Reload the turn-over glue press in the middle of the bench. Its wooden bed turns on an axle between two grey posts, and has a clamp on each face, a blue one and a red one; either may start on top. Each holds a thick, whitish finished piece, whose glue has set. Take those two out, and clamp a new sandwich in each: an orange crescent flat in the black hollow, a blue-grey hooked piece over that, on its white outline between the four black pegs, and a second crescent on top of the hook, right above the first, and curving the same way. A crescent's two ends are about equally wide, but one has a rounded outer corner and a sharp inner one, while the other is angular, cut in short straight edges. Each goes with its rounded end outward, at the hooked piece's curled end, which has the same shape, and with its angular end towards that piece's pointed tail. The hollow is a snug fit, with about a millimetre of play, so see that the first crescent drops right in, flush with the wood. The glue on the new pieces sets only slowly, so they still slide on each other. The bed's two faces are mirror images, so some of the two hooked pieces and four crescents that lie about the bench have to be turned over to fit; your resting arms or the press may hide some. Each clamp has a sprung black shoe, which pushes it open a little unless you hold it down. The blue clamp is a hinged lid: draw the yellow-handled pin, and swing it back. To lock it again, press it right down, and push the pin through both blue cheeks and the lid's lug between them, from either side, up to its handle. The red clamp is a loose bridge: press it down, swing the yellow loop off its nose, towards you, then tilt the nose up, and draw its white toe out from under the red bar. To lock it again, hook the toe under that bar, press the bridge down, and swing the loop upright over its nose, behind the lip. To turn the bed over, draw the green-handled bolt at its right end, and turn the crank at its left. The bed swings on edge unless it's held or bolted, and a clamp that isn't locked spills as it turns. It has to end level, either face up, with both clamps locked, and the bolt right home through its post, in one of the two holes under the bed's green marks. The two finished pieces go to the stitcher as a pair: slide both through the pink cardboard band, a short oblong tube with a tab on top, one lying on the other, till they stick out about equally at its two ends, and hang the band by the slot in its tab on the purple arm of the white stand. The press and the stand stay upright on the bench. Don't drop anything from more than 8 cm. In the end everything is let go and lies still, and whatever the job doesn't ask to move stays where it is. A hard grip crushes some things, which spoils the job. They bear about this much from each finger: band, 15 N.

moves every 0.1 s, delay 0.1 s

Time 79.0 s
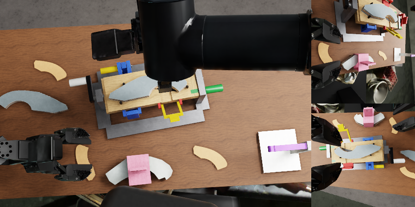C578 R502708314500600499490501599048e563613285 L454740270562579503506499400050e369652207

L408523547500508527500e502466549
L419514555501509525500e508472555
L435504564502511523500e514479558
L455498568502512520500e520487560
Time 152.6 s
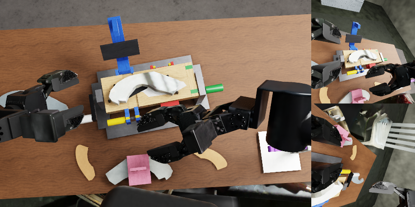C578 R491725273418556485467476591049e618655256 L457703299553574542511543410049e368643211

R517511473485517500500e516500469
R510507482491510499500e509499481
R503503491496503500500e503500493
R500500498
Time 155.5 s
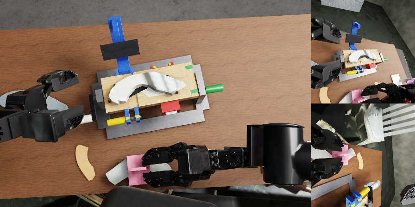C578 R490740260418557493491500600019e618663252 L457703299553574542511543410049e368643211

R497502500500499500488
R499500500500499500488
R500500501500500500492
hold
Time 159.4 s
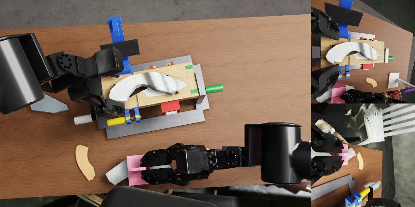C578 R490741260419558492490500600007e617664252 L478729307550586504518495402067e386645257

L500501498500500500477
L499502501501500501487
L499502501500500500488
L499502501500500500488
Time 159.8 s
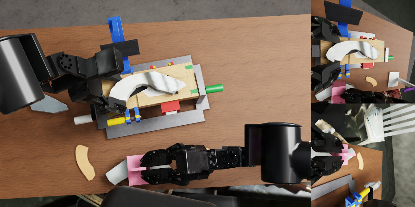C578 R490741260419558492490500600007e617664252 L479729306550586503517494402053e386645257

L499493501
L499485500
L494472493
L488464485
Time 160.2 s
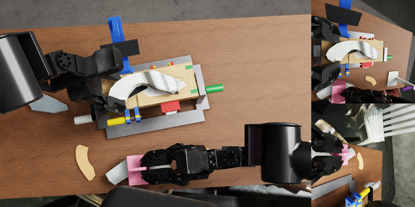C578 R490741260419558492490500600007e617664252 L478725305550587503517494402053e385643256

L484460481
L483459479
L490474488
L497490498
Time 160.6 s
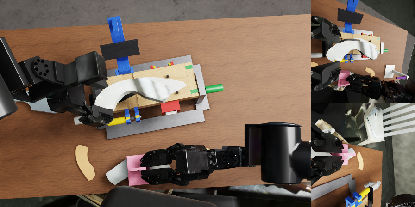C578 R490741260419558492490500600007e617664252 L472710297550586503517494402053e379637248

hold
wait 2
L493485491
L487470481
L485462481
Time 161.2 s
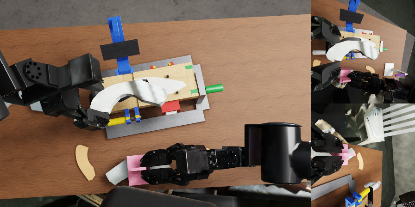C578 R490741260419558492490500600007e617664252 L470706294550587503517493402053e377635245

L485462481
L491477490
L497492499
hold
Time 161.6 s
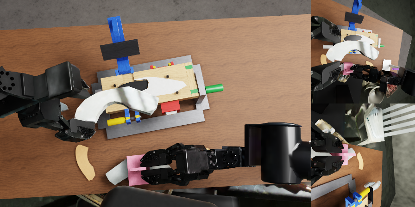C578 R490741260419558492490500600007e617664252 L465694288550586504517494402053e374632237

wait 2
L498503501e498502497
L492510501501499499490e494509487
L485521498502498497490e489516473
L478529493503498496490e486520459
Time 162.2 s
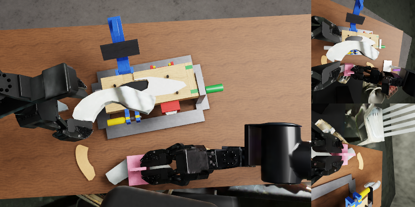C578 R490741260419558492490500600007e617664252 L463696288551586506518496402053e372634233

L473535484502499498490e488519451
L471537475501500500490e491514448
L472534469501501501490e495508447
L475530467500502502490e499502451
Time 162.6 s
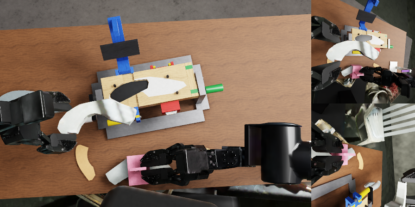C578 R490741260419558492490500600007e617664252 L452709282553584510518501402053e368640214

L481523470499503503490e501498463
L489514479e502497477
L497506490e501499490
L500502496
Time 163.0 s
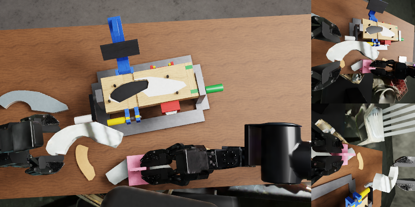C578 R490741260419558492490500600007e617664252 L445717273550586509516501401053e368640201

hold
hold
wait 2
L499510499e500500499
L495533493501501501490e500501498
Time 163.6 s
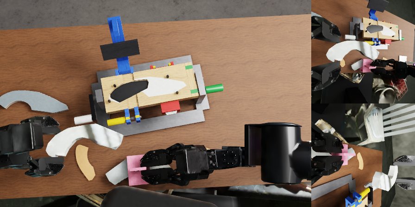C578 R490741260419558492490500600007e617664252 L445717272550586509515501401053e368641200

L492560479e501501495
L493573458497502501490e501501493
L495567445495504500490e501500494
L498544454495503499490e501499495
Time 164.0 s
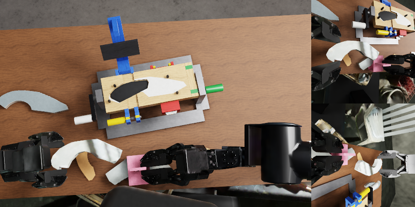C578 R490741260419558492490500600007e617664252 L443740264549587509512504401053e369641198

L498520476497501500490e500500498
L499505494
hold
hold
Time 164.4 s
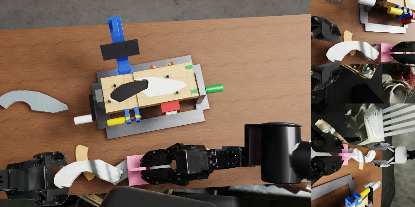C578 R490741260419558492490500600007e617664252 L442747255550587505510500400053e369641197

hold
L505504499
L510507499500499499490
L513508497
L512508497499499499490
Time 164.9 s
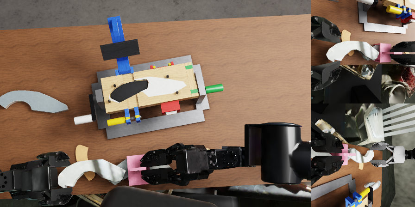C578 R490741260419558492490500600007e617664252 L444749255550586506511501401053e368642199

L513505498
L515502499
L515501500
L515500501
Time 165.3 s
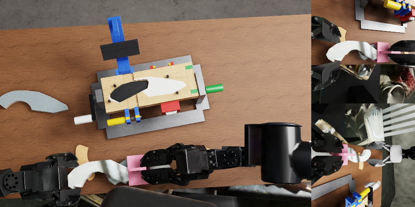C578 R490741260419558492490500600007e617664252 L450751255551586506512500401053e368644204

L515500502
L515500502
L515500502
L515499502
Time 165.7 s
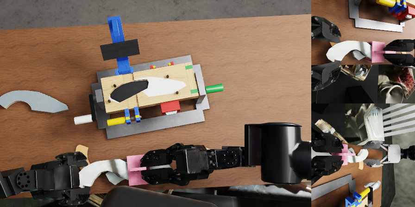C578 R490741260419558492490500600007e617664252 L456751255551586506512500401053e368647209

L509499502
L508499502
L510500503
L513499503
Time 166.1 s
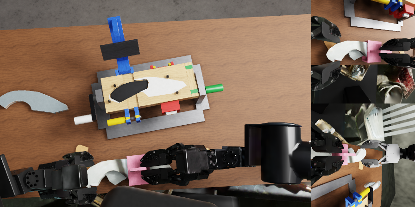C578 R490741260419558492490500600007e617664252 L460751255551586506512500401053e369649213

L512499502
L511499502
L512500502
L512500503
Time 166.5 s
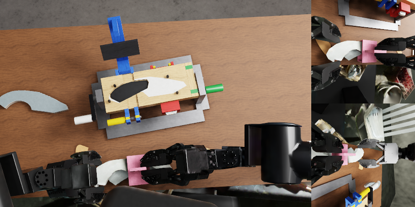C578 R490741260419558492490500600007e617664252 L464751256551586506512500401053e369651219

L512499502
L512499502
L513499502
L513499502
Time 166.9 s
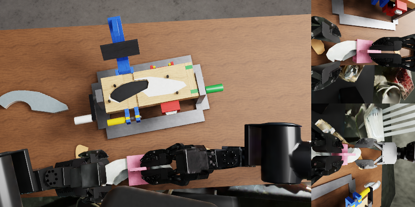C578 R490741260419557492490500600007e617664252 L469751256551586506512500401053e371654224

L512499502
L511500502
L510501502
L506501501500500500520
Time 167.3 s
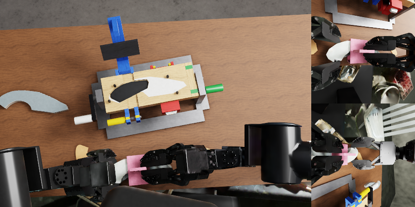C578 R490741260419557492490500600007e617664252 L474751257551586506512500401053e373656229

L502500501500500500520
L500501501500500500516
L499501501500500500507
hold
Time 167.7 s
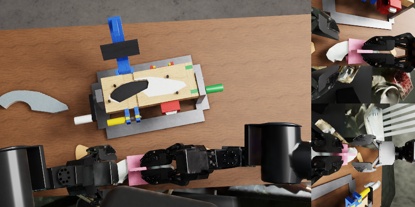C578 R490741260419557492490500600007e617664252 L475751257551586506511500401071e373657231

hold
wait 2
L496492500
L492483499
L492473504
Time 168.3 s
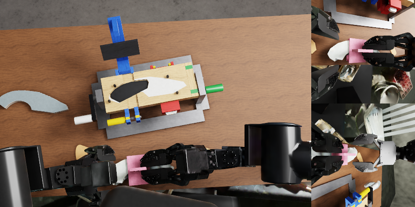C578 R490741260419557492490500600007e617664252 L474749256551586505511499401072e373655229

L493468507
L495458514
L497450518
L499467516
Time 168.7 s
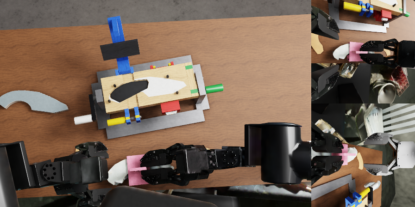C578 R490741260419557492490500600007e617664252 L471735258551586504512497401072e370650225

L500488510
hold
hold
hold
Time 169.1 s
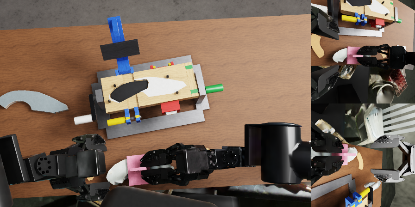C578 R490741260419557492490500600007e618663252 L471730261551586506512499401072e370647225

R500491500
R501482500
R510482503501506501500
R519487504501512501500
R526493501499516500500
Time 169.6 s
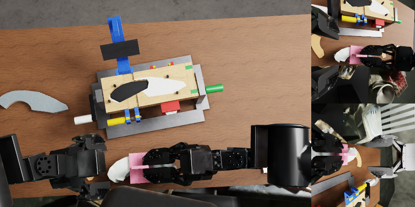C578 R492735261418557498497499600007e621660248 L471730261551586506511500401072e370647225

R528495499499517500500
R530496499499518500500
R530496499499518500500
R529496499499518501500
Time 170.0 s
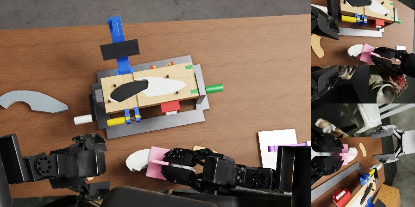C578 R505733263420557519522499597007e628653234 L471730261551586506511500401072e370647225

R529496499499518501500
R523499498498515500500
R517499498499512500500
R514498499499510500500
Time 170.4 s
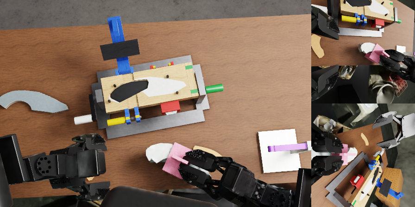C578 R515732264427557537545499589007e631647222 L471730261551586506511500401072e370647225

R515499499499510500500
R519499500500514500500
R524500500499517500500
R523500499498517501500
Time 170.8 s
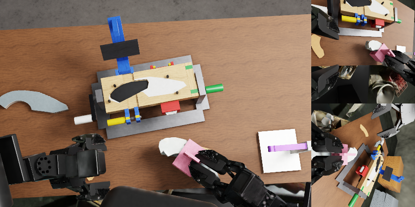C578 R523731265435557550561499579007e632644217 L471730261551586506511500401072e370647225

R521500499499517501500
R521501499499517500500
R521502498499517500500
R520502499499517500500
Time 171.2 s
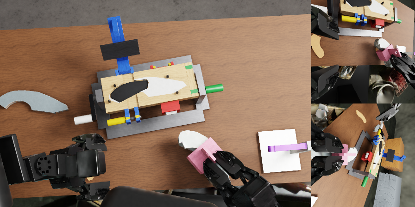C578 R532731266450557565579499561007e632642214 L471730261551586506511500401072e370647225

R520503498499517500500
R520502499499517500500
R519503499499517501500
R519502499499517501500
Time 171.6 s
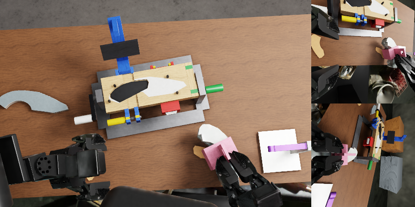C578 R541731267469557576592499539007e632646217 L471730261551586506511500401072e370647225

R519503498499517500500
R518502499500515500500
R516502499500512501500
R516502499499508500500
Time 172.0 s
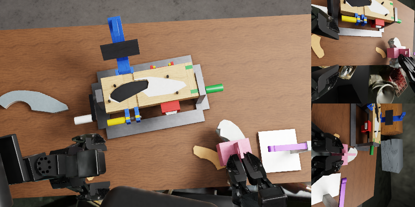C578 R549731268487557581599500516007e631653221 L471730261551586506511500401072e370647225

R514501499499505500500
R514501500500505500500
R510501500500503500500
R507501499
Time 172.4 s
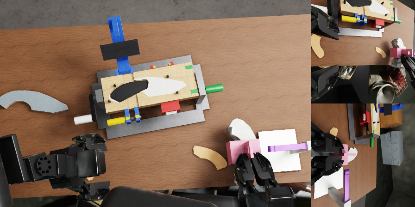C578 R554732268494557582600500508007e631653221 L471730261551586506511500401072e370647225

R508501499
R509501499
R509501500
R509501500
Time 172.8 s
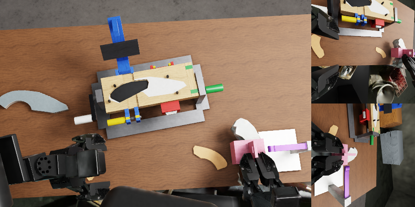C578 R557732268494557582600500508007e631650219 L471730261551586506511500401072e370647225

R506500499
R503500499
hold
hold
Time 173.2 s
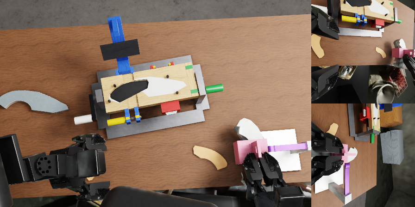C578 R559732268494557582600500507007e632648217 L471730261551586506511500401072e370647225

hold
R503500500
R505501500
R507501500
R508501500
R508501500500499500500
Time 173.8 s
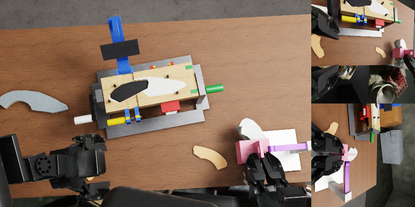C578 R561732268494557582600500508007e632646216 L471730261551586506511500401072e370647225

R508501500
R508501501
R507501501
R506500501
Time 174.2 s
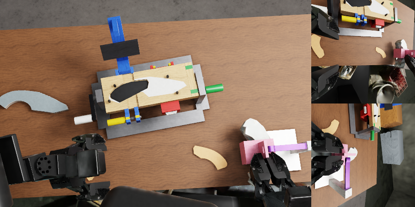C578 R563732268493557582600500509007e632642213 L471730261551586506511500401072e370647225

R507500501
R507500501
R507500501
R504500501
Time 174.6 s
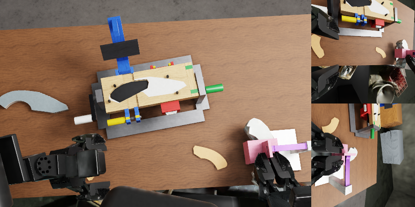C578 R566732268493557582600500509007e632640211 L471730261551586506511500401072e370647225

hold
hold
hold
R504500501
R507500501
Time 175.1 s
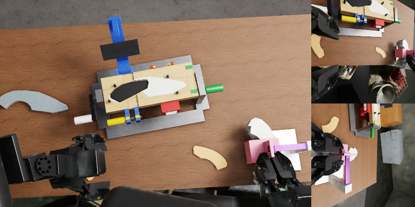C578 R567732269493557582600500509007e632639211 L471730261551586506511500401072e370647225

R509501501499501500500
R508501501
R508500501
R508500500
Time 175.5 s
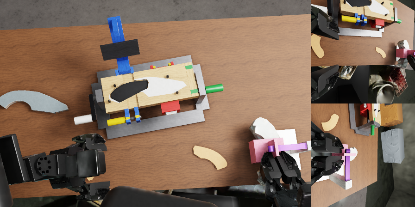C578 R570732269493558581600501508007e632637209 L471730261551586506511500401072e370647225

R508501500
R507502501
R506502501
R504502500
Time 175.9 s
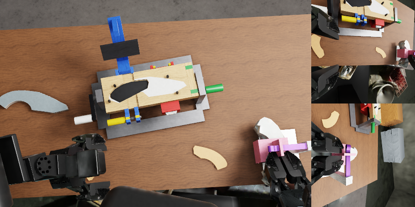C578 R573733269493558581600501508007e632635208 L471730261551586506511500401072e370647225

R502501500500501500514
R501501500500501500514
R500501499500500500511
R499501499500500500505
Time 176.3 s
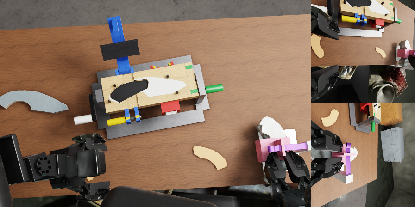C578 R574733269494558582600501507018e632635208 L471730261551586506511500401072e370647225

hold
hold
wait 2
R501494493
R501489485
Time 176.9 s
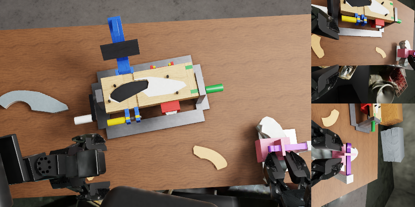C578 R573733269494557582600501507020e632634207 L471730261551586506511500401072e370647225

R502487480
R502487481
R502471487499501500514
R501455492499500500514
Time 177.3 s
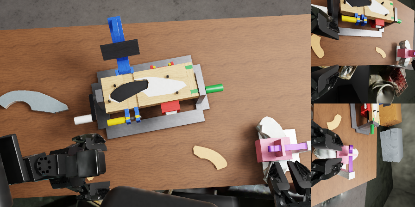C578 R574726262494557582600500507022e629626203 L471730261551586506511500401072e370647225

R500446498500500500525
R500445500500501500519
R499467500500500500513
R499491500500500500505
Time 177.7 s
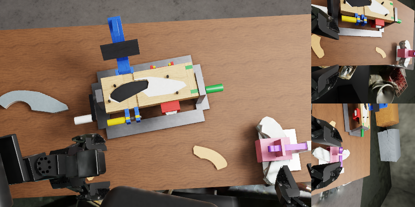C578 R574706261494557582600501507045e619601196 L471730261551586506511500401072e370647225

hold
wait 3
R500485500
R500470500
R500464500
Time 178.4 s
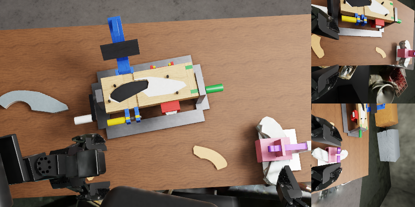C578 R574701261494557582600501507048e614594197 L471730261551586506511500401072e370647225

R500465499
R500480499e477475525
R501496498e495494514
hold
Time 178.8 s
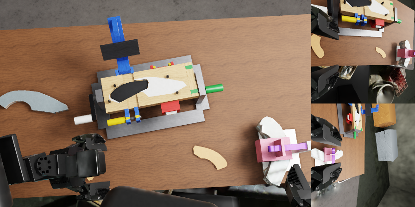C578 R574690261494557582600500507048e602580204 L471730261551586506511500401072e370647225

hold
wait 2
R500501500e499499502
R500503501499499499500e499499504
R501505502498497497500e498497508
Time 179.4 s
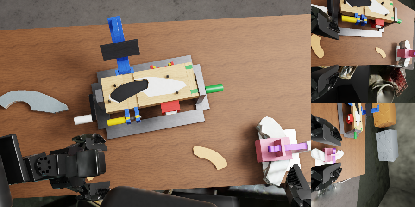C578 R574690261494557582600500507048e602580206 L471730261551586506511500401072e370647225

R502507503497496496500e497496511
R502509504496495495500e497496513
R501510505496493495500e497496516
R500512506496491494500e497497519
